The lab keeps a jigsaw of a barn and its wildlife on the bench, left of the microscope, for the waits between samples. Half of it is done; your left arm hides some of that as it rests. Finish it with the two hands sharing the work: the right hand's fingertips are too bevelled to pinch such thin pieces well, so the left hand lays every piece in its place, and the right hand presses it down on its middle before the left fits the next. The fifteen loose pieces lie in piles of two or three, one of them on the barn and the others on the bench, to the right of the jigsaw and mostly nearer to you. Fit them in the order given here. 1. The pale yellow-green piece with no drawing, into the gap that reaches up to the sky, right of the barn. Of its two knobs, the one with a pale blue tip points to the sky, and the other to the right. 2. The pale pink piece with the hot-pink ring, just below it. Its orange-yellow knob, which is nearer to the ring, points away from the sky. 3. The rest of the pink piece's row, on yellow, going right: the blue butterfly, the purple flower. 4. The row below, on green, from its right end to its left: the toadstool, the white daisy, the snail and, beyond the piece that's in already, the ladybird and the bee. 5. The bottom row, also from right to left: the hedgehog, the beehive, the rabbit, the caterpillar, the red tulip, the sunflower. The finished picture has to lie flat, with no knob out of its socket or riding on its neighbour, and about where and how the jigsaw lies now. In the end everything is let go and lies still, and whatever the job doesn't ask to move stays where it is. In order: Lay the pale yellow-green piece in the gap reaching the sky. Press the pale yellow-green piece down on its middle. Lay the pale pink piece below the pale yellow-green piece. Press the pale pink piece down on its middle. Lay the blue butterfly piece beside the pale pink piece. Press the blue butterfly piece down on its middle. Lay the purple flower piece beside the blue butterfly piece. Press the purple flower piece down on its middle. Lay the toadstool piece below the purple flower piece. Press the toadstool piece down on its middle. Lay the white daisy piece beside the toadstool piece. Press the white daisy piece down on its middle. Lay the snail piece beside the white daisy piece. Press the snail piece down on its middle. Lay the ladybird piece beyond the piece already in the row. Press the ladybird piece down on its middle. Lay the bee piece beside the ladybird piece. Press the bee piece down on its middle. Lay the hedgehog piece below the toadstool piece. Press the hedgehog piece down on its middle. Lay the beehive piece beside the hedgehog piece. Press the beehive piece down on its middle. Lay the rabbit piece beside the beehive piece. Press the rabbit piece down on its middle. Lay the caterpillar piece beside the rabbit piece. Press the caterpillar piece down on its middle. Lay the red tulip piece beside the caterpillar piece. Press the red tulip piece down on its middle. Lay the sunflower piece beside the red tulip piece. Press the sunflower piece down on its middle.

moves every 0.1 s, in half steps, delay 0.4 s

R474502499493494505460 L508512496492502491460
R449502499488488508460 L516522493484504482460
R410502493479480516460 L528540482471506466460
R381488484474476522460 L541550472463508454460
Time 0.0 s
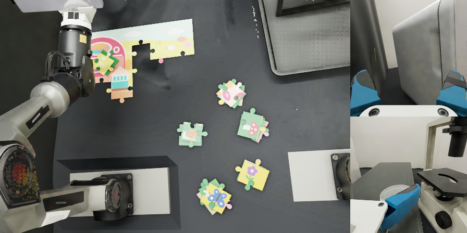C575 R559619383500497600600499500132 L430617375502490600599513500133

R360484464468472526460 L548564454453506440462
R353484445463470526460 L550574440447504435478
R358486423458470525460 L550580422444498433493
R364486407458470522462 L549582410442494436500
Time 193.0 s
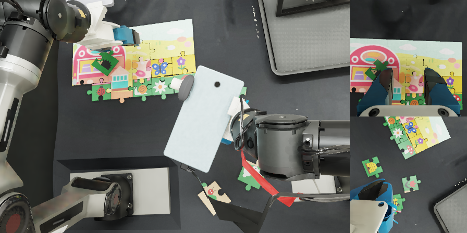C575 R496655284470589535538478590000 L443655329504594534600494506052

R524528440513450487500 L635516435493530502500
R516520459513462490500 L631516430493530505500
R513514487512480492500 L623520418493530505500
R513510506511492493500 L618522411493528505500
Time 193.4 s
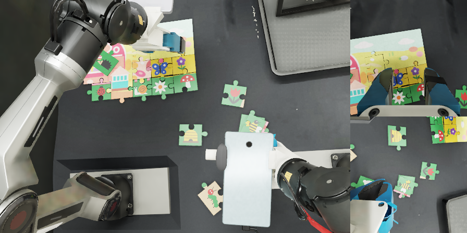C575 R509665267466589530502469595000 L468656325510595531599494486052

R512510517509498492500 L609524401492528506500
R513510522509500492500 L604524394494528508500
R513510522511500493500 L581526406494522508500
R513510519509500492500 L560526422494516508500
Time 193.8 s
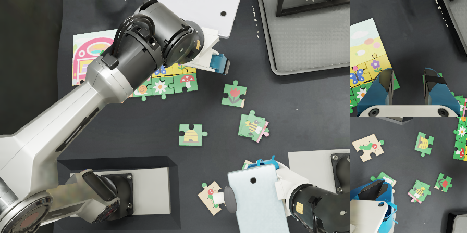C575 R509667257461589524482467593000 L491658313515595526594495467052

R512510517508500494500 L533530444491506511500
R508506512507500495500 L516534462490500512500
R505504509 L507532472488496511500
R503502505 L504530477488496511500
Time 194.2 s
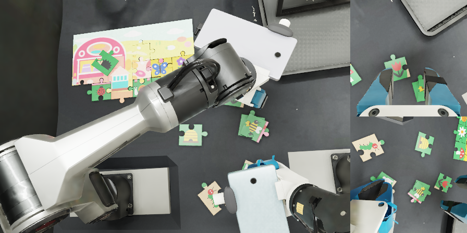C575 R510667258461589524482467593000 L508662296516596521588496452052

L502522478489496509500
L501518480491498508500
L498514483493498505500
L499510486495498503500
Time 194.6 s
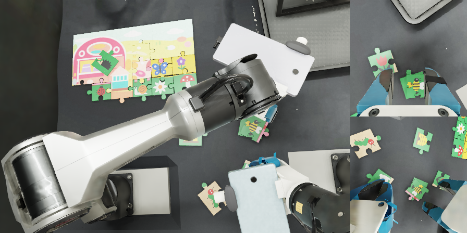C575 R511667259463589527481464592000 L512667291512598517587498451052

L498508490495498503500
L498506490495498503500
L496506492495498503500
L496504492
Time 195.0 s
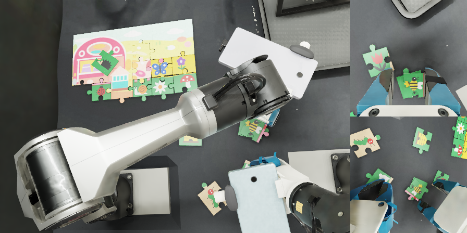C575 R511668260464589527481464591000 L513669289509598515587499451052

L496504492
L497504495
L497502497
hold
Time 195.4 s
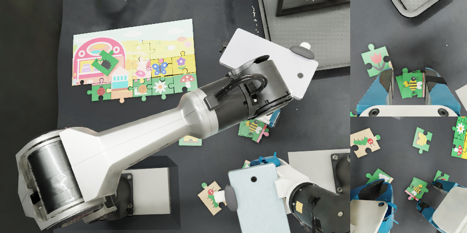C575 R511668260464589527481464591000 L513669289509599514587499451052

hold
hold
hold
L504506495496500502500
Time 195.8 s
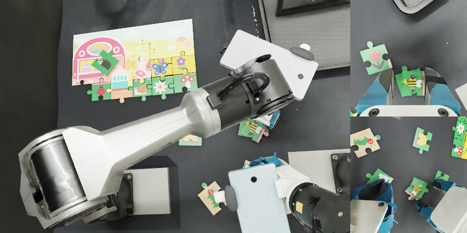C575 R511668260464589527481464591000 L512670288508599513588499452052

L508512491493500505500
L506516487493500505500
L503514487493500505500
L501510490
L502508491
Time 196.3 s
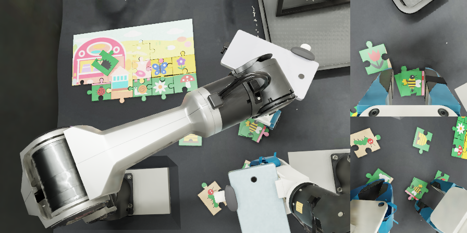C575 R511668260464589527481464591000 L513670288507599512588499452052

L502504494
L502504494
L501504496
L501504496499500502500
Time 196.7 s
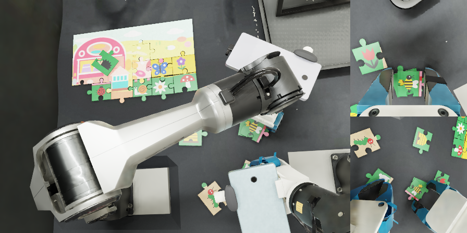C575 R511668260464589527481464591000 L514672286505599509588499453052

L498504496
L500502497
L500502497499500502484
L501502496500500500484
L500502497500500500492
L500502497500500500495
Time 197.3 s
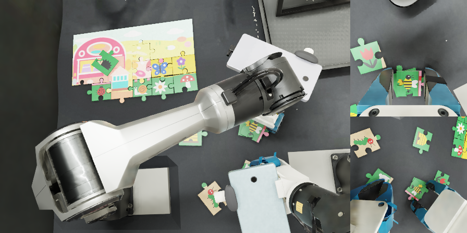C575 R511668260464589527481464591000 L514673286505600508588500453052

L498502499500500500495
L498502499500500500495
L498498499500500500505
L498496499
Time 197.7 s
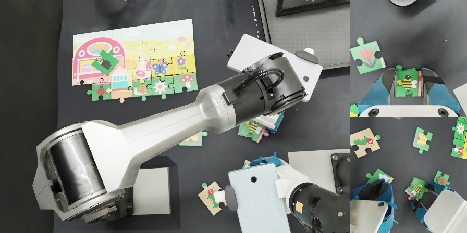C575 R511668260464589527481464591000 L514673286505600508588500453042

L501484498501500496500
L504474501504500493500
L503456513505498488500
L499444523507494485500
L484448538509490486500
L471454551507484488500
L465470551505484494500
L467478546504486495500
L479486532504492498500
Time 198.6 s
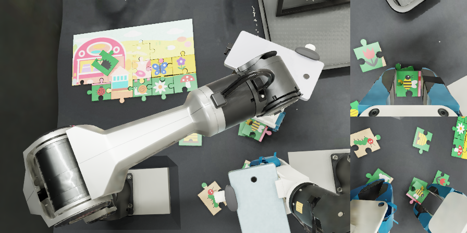C575 R511668260464589527481464591000 L515667286510599510588496453042

L486490520
L491492514
L493492512
L493492512
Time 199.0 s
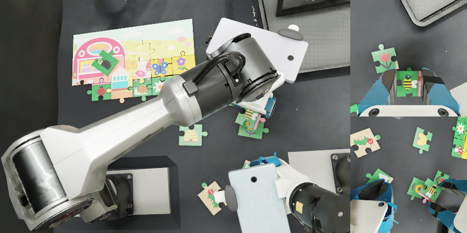C575 R511668260464589527481464591000 L511663292512598512591493460042

L493494512
L495496509
L496500505
hold
hold
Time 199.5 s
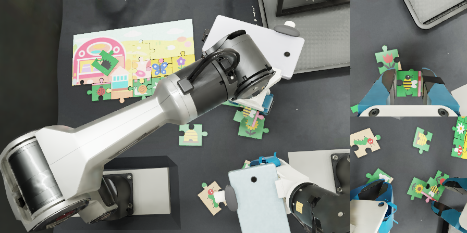C575 R511668260464589527481464591000 L510662293513598513592493461042

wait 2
L485492518500488497500
L466486537501478496500
R497494519497512503500 L429482566502456494500
R496490539495524506500 L400484586501442493500
R486482564491544511500 L378486591501430493500
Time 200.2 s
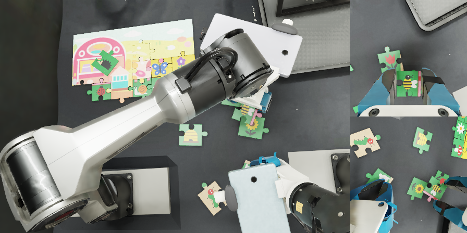C575 R511668260464589527481464591000 L509662294512598514592494462042

R477474575487558515500 L370490590504428493500
R433462564477562525500 L365492578504428493500
R394454552470560533500 L361494569504428493500
R357456531468544536500 L358496558504426493500
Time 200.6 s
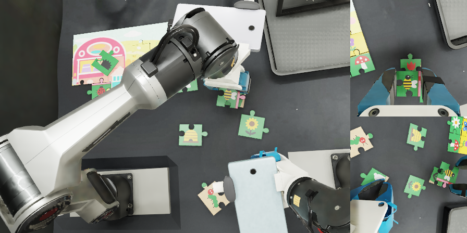C575 R511668264466589531489464593000 L497659304511598517598491484042

R343464520470530533500 L354498550505424494500
R338472510473518532500 L351502535505424494500
R333476507477512533500 L349504525505422494500
R333480507480508533500 L347506508505422494500
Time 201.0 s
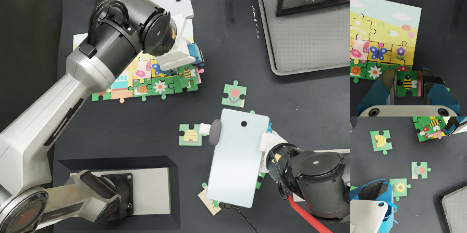C575 R504663276469589534526474593000 L473658316505598521596489525042

R330484507482506531500 L348508498505422494500
R330488507483506533500 L349510484505420494500
R330490507484504531500 L351512472505420494500
R332494508486504533500 L356516458504418495500
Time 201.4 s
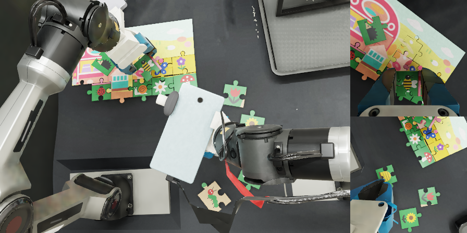C575 R480662279461588526539491591000 L447659320497597523576487564042

R332498508487502534500 L360518446503416497500
R347500505489502532500 L387520448501428496500
R361500507490502531500 L411522454498442496500
R393492507492504525500 L450526479494466495500
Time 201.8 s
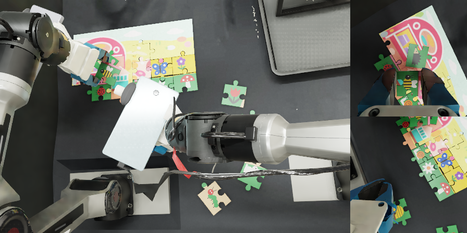C575 R456664280451585520542503591000 L422661315489597521539485591042

R415486508495504522500 L478528498488482493500
R442478507496504517500 L495530509486494491500
R461474506498502514500 L501526511489496491500
R472470505497502513500 L505518509491498492500
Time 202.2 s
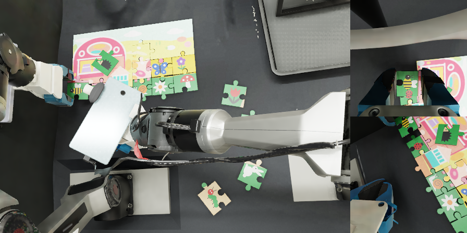C575 R435670280442580515541513590000 L404664305484598514501486599042

R476470506498502512500 L505514509494498492500
R476470506498502512500 L506510508495500493500
R478470508500504513500 L508508506
R481474507499502510500 L508504506
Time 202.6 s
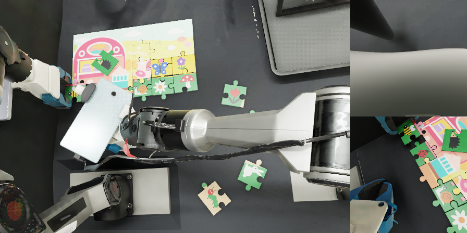C575 R429672280440579514541516590000 L401668305486599506496493600042

R486480504499502507500 L508502506
R495486503 L508502506
R497492500 L508502506
R500494500 L506502505
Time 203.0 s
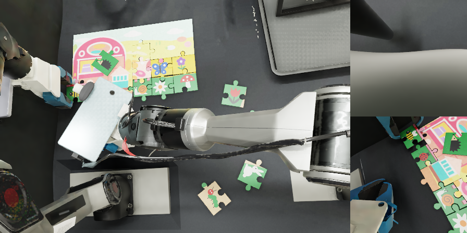C575 R427670280437577514541518589000 L401670305488599504495495600042

R500494500 L503502503
R500496500 L502500501
hold
hold
